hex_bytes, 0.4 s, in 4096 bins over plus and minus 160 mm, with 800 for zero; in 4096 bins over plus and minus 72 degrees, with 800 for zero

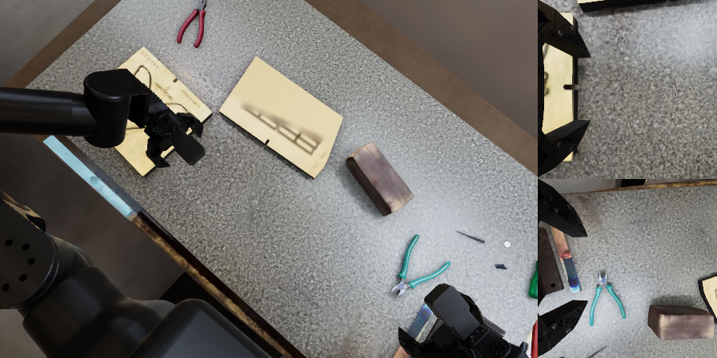R 310 799 -105, -15 97 21, 78 -1 62, 103. L -227 924 286, 6 100 -6, -70 0 -71, 103. Camera 930, 0 98 22, 100 0 0

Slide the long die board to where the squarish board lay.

80080080080080080000083262D6877F57B08C000B
